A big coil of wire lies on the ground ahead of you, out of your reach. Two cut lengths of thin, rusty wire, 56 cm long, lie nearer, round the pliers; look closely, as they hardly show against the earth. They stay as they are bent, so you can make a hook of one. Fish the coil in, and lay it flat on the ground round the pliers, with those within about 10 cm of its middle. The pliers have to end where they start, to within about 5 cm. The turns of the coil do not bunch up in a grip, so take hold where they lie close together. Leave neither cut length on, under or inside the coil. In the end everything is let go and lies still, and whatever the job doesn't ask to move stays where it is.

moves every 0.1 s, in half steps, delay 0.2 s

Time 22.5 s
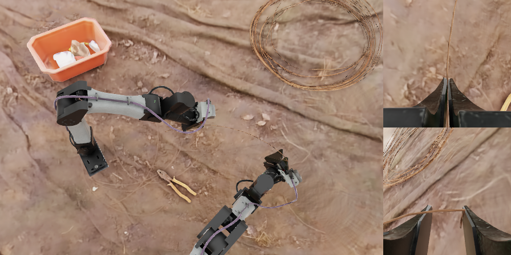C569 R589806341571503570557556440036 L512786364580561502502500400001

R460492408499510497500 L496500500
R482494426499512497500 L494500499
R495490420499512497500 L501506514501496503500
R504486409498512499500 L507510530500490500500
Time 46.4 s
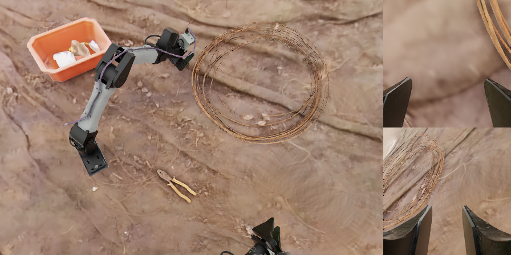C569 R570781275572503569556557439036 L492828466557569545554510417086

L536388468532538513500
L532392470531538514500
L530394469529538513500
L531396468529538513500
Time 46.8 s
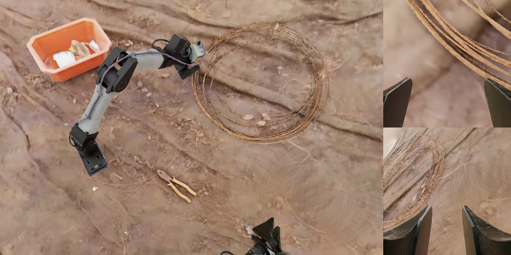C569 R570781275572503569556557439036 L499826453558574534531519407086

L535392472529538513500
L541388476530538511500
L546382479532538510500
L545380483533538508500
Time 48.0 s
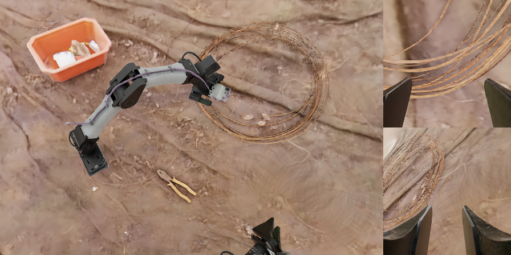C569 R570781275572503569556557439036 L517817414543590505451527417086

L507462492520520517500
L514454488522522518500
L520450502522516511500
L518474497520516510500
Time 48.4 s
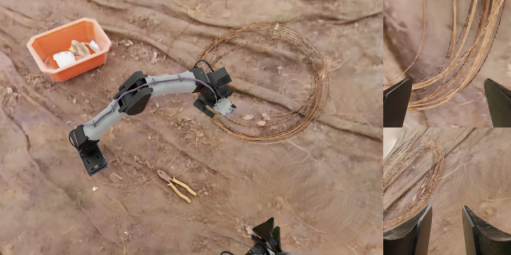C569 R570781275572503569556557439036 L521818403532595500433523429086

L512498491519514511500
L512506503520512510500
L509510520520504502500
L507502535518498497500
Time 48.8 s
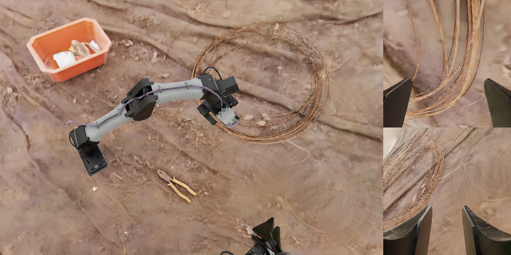C569 R570781275572503569556557439036 L524820395524597498423518439086

L509494547517494492500
L511496551516492489500
L511500551516492489500
L514500553516492489500
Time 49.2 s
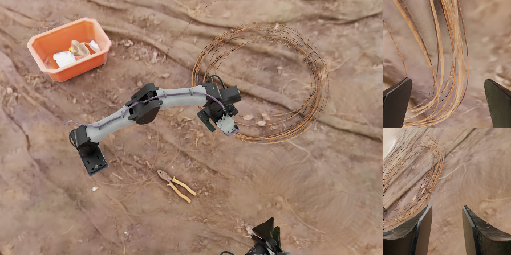C569 R570781275572503569556557439036 L524826391519598497419514443086

L517494553517492487500
L519490554518492485500
L517488553518492485500
L519486554518492485500
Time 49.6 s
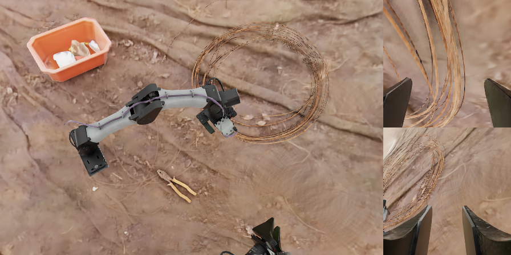C569 R570781275572503569556557439036 L523831391518598497418513444086

L521478555518492485500
L522474553516492486500
L517472553517490487500
L517470553517490487500
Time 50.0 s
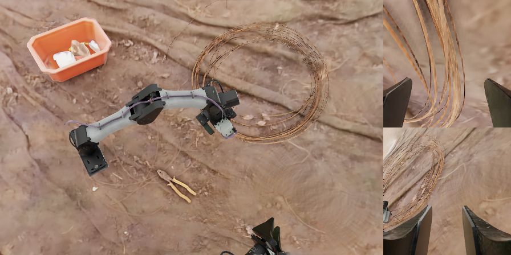C569 R570781275572503569556557439036 L523833391518598498418514444086

L519466554517490487500
L518466551516490486500
L518468548514492488500
L514470539512492488500
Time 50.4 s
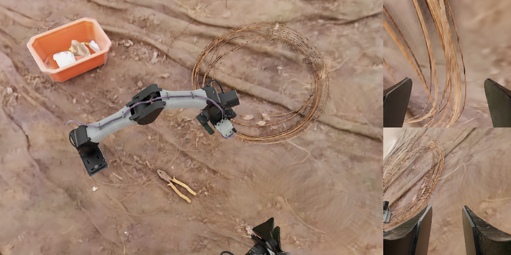C569 R570781275572503569556557439036 L523834392518598499419515444086

L511472525508496491500
L511474509504498493500
L507476497
L505478496
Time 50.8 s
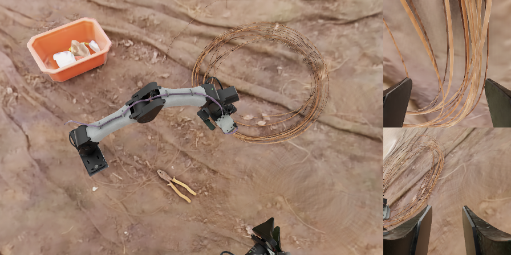C569 R570781275572503569556557439036 L524833398521598505421520442086

L505478496
L505480496
L503488495
L499498495
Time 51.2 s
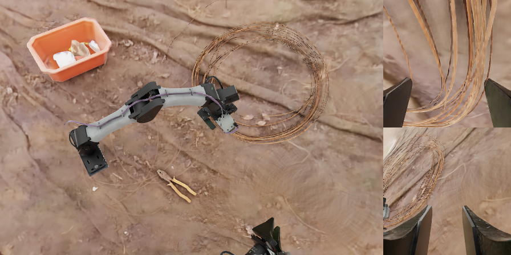C569 R570781275572503569556557439036 L525831398523597506421522442086

L496504495
L496506495
L498504499
hold
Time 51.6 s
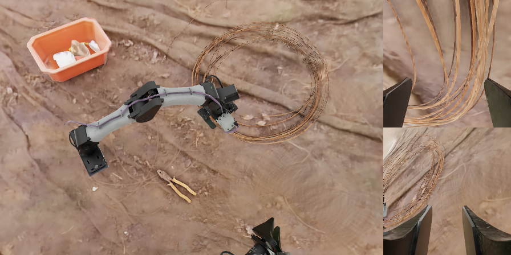C569 R570781275572503569556557439036 L525830398524597506422523442086

hold
L497506498
L494510494
L491514492
L492512493
L500502496
L508498498502500492500
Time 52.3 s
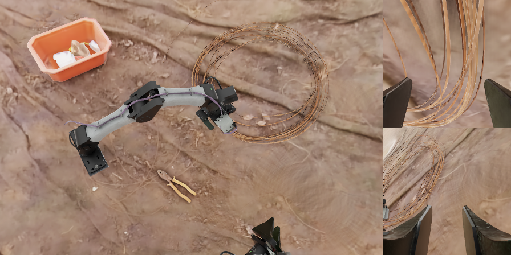C569 R570781275572503569556557439036 L522833397521598505421520442086

L513498498502500492500
L513500498501502494500
L513506498
L510512499
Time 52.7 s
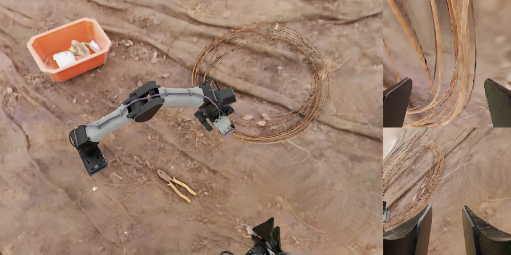C569 R570781275572503569556557439036 L521834397521598505422520441086

L508514498
L507520497
L505524496
L504526498
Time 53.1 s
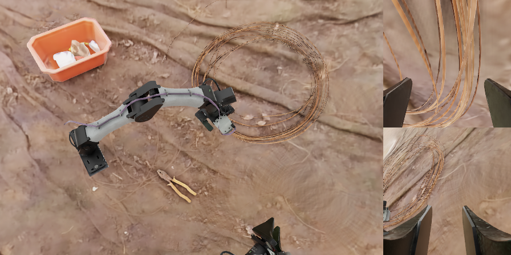C569 R570781275572503569556557439036 L522834397523597506422522441086

L502530497
L502534497
L500536496
L499542495
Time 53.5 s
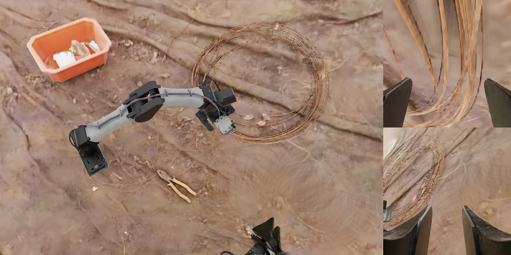C569 R570781275572503569556557439036 L523835397524597506422523441086

L497548493
L496548495
L494554494
L494558494
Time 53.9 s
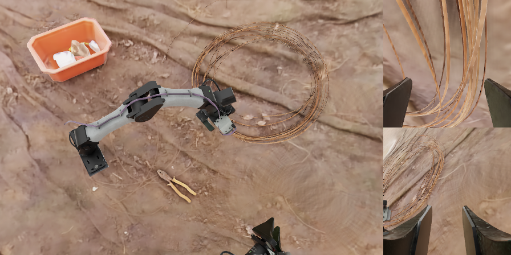C569 R570781275572503569556557439036 L523835398525597507423524441086

L492560493
L491564492499502506500
L488570493498502508500
L486572492498502508500
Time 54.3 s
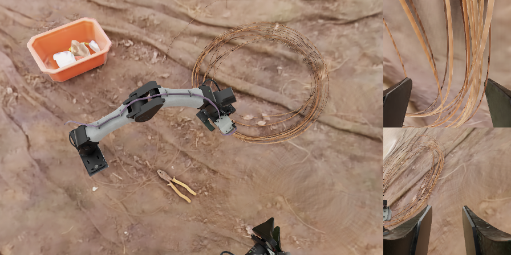C569 R570781275572503569556557439036 L524835398527596507423526442086

L486574492498502508500
L486576492498502508500
L487574490498502508500
L487576490498502508500
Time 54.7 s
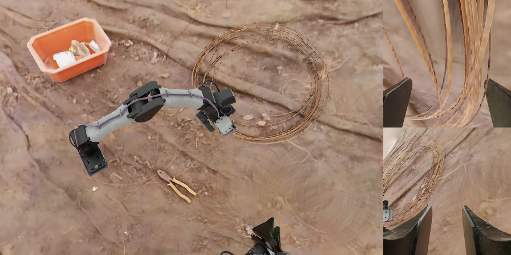C569 R570781275572503569556557439036 L524837398527596507423526442086

L486576492497502510500
L486574492497502510500
L486574492498502508500
L491572492498502508500
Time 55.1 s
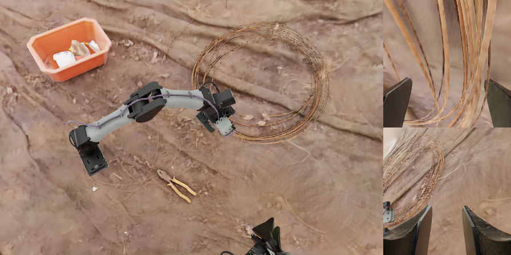C569 R570781275572503569556557439036 L524839398527596507423526442086

L500500500500500500500
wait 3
L500504500500500500460
L498504499500500500460
L500504500500500500460
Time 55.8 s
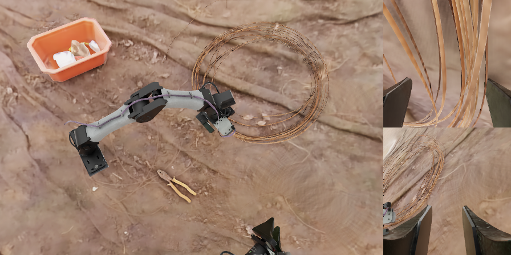C569 R570781275572503569556557439036 L524840398526596507423525442079

L502502501500500500460
L502502501500500500460
L502502501500500500460
hold
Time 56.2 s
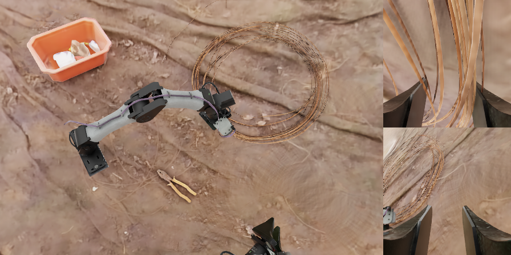C569 R570781275572503569556557439036 L524840398526596507423525442048

L495474492497500505490
L489448484493500508490
L474424454491498511490
L458406423488496512490
L449412403489492510490
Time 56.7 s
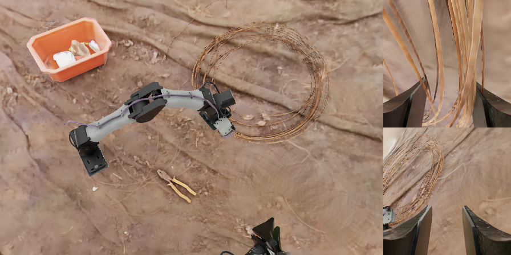C569 R570781275572503569556557439036 L524840398525596507423524441048

L450426397491490506490
L459446410495490501490
L462460421496490500490
L461464425498490499490
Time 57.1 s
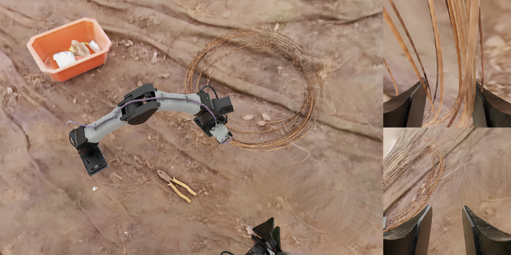C569 R570781275572503569556557439036 L516830384518598503423516438048

L464466429499490497490
L463470426500490496490
L461474425500490493490
L465474427501490491490
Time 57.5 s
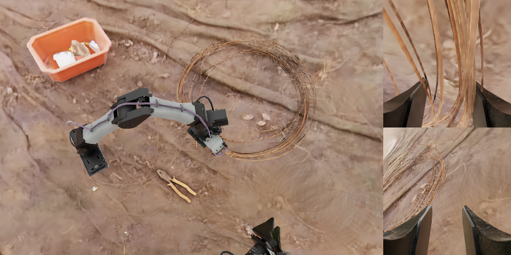C569 R570781275572503569556557439036 L509828373516599502424513436048

L466476428501488491490
L468476429501488491490
L469478432501488491490
L466478433502488489490
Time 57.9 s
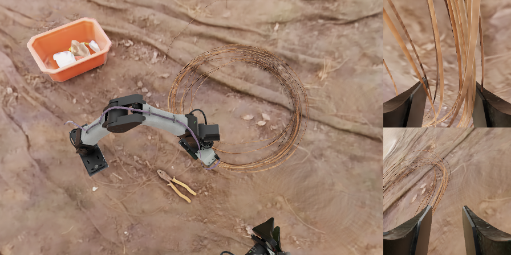C569 R570781275572503569556557439036 L500827360514599502425511435048

L466478433502488489490
L467478435502490489490
L468476434502490489490
L468478434502490489490
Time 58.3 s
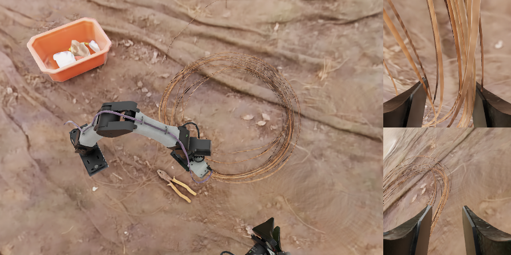C569 R570781275572503569556557439036 L491827347513599502427511433048

L468478436503490488490
L467480435505490489490
L464480436505490489490
L466480440505490489490
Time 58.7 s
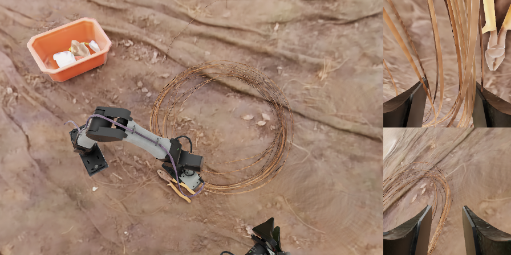C569 R570781275572503569556557439036 L483826335513599502428511432048

L464480440505490489490
L463480442505492489490
L462482444505492489490
L460482443505492489490
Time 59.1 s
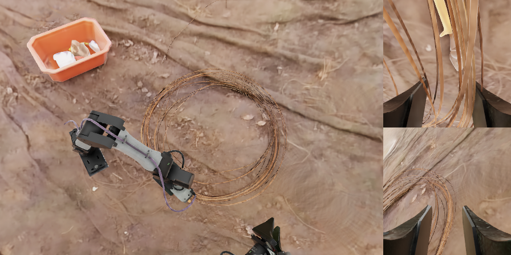C569 R570781275572503569556557439036 L474826324513599502429511431048

L460482443505490489490
L460482446506490490490
L458484446506490490490
L455484447506492490490
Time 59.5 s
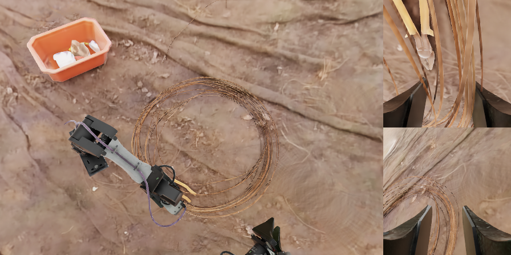C569 R570781275572503569556557439036 L466826312514599502429511431048

L455484451505492491490
L451490454507492492490
L447496456509492494490
L445502455509492494490
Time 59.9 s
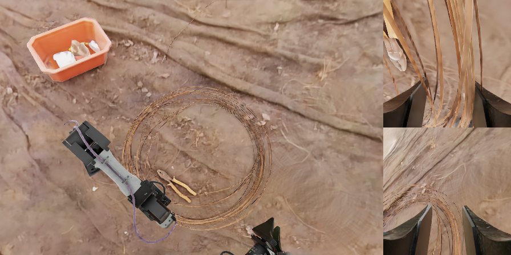C569 R570781275572503569556557439036 L458826301516599501430512430048

L447520461511492493490
L452538464513492494490
L459552471516492493490
L474548482513492494490
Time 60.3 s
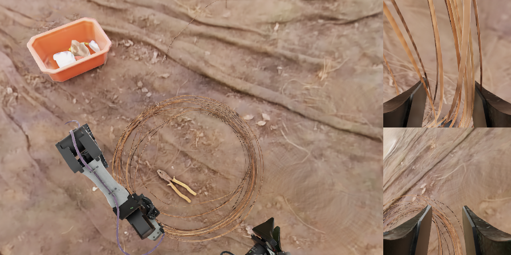C569 R570781275572503569556557439036 L449826290518598500430513430048

L488546488510492492490
L502544492508490491490
L504548498510492492490
L501548503510494495490
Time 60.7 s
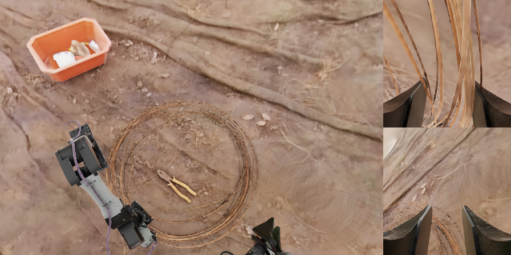C569 R570781275572503569556557439036 L443833287520598505430518431048

L501540503509494496490
L501534503507494497490
L498532503507494497490
L498530503508494498490
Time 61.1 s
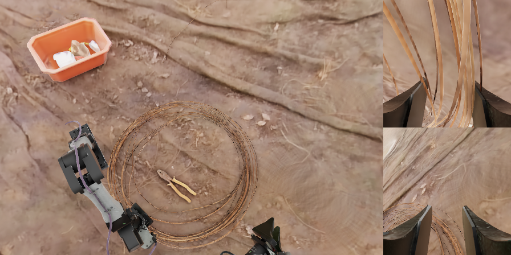C569 R570781275572503569556557439036 L444839286523597507431522431048

L498532503507494500490
L498532503507494500490
L498526503505494499490
L497520505504494500490
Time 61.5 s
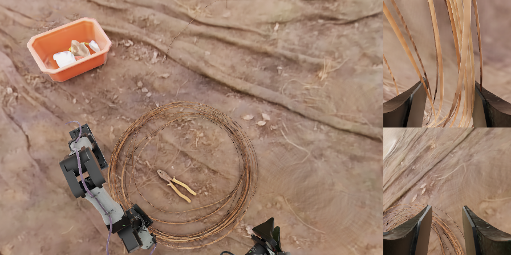C569 R570781275572503569556557439036 L444842286525597508432524431048

L495516504506494501490
L494514506506494501490
L496514507505494503490
L496514507505494503490
L496512507505496503490
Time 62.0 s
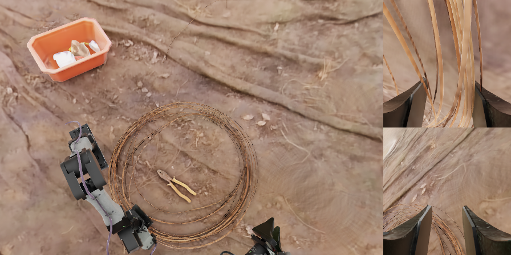C569 R570781275572503569556557439036 L444843286526596509432524431048

L493508508503496502490
L492504509
L494502510
L495502509
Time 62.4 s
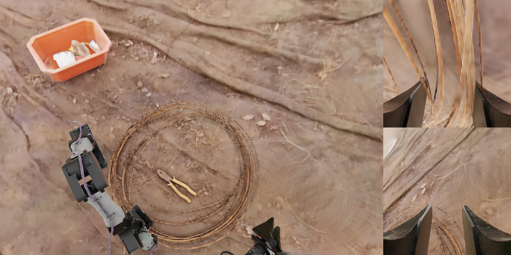C569 R570781275572503569556557439036 L444844286526596510433525430048

L495502509
L495500509
L495500509
L495500509
L495500509
L495500509
L495500509
L496500507
L496500507
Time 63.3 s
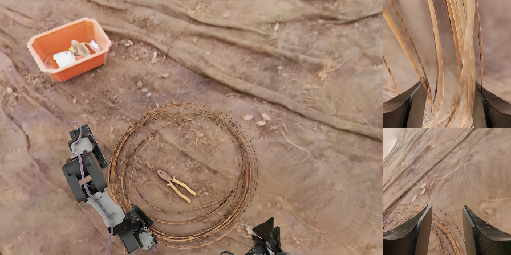C569 R570781275572503569556557439036 L444845286525596510434525429048

L497500505
L497500505
L500500504
L499500506
L497500505
L498500503
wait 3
L499498502502502501540
L499498502502502501540
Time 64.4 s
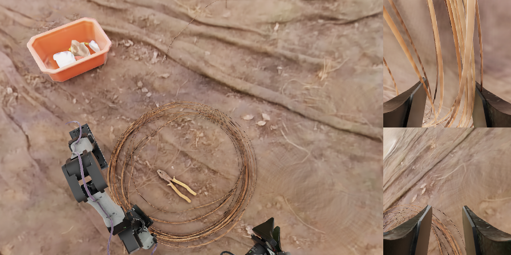C569 R570781275572503569556557439036 L443845286525596510434525429048

L502498501502502501535
L500506488
L499506486495504501500
L499506486495504501500
